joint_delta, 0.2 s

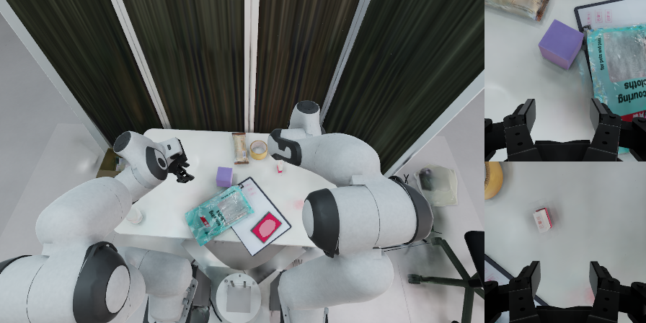R joints 15 0 -10 -139 -1 139 -32, 484 -203 171, 0 -1 -100, -13 -99 1, 48. L joints -6 -27 10 -163 -32 143 47, 384 217 210, 20 -38 -90, -89 -45 -1, 53. Camera -81 -30 1120, 50 3 -87, 6 -100 -1

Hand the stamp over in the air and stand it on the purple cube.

R503558508538515519417501 L511507506514520480509499
